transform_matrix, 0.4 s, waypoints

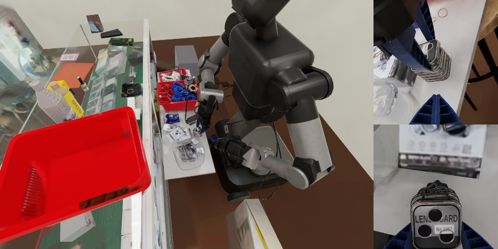R 213 -38 48, 17 5 -98, 21 -98 -2, 45. L 166 45 65, 48 -76 -44, -85 -27 -45, 0. Camera 424 535 938, -13 -57 -81, -98 22 0
right matrix: 0.963 0.207 0.174 0.213 0.201 -0.978 0.052 -0.038 0.181 -0.015 -0.983 0.048; gripper: 0.045
left matrix: -0.225 -0.848 0.480 0.166 -0.591 -0.273 -0.759 0.045 0.775 -0.454 -0.440 0.065; gripper: 0.000

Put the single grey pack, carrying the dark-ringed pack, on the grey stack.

right matrix: 0.963 0.208 0.172 0.213 0.203 -0.978 0.045 -0.038 0.178 -0.008 -0.984 0.048; gripper: 0.057
left matrix: -0.224 -0.848 0.481 0.166 -0.591 -0.275 -0.758 0.044 0.775 -0.454 -0.440 0.065
